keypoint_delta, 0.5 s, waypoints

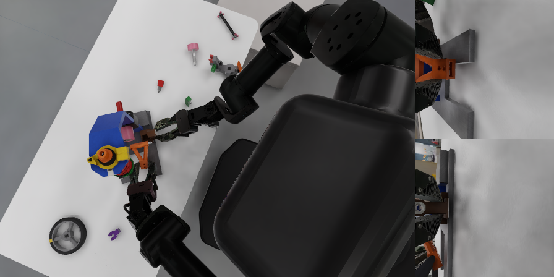R -190 927 184, -85 50 -19, 23 1 -97, 18. L -230 920 78, -16 65 74, -97 1 -22, 30. Camera 958, 0 98 18, 100 0 0

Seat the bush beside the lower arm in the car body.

R511500503503500483495499518 L500500500529499507471500493
